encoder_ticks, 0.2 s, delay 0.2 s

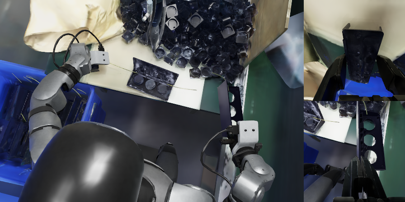R joints 15 -33 -38 -47 15 75 48, 198 -269 146, 65 19 -74, 27 -96 -1, 2. L joints -62 47 -66 43 9 37 -54, 336 288 29, 13 25 -96, -91 -35 -21, 51. Camera 92 -47 757, 22 6 -97, 24 -97 -1
2214,1668,1620,1516,2221,2901,2594,2,1344,2581,1292,2532,2145,2473,1438,51

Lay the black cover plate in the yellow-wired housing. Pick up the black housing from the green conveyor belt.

2214,1668,1620,1517,2221,2901,2594,0,1333,2629,1291,2442,2144,2515,1402,36
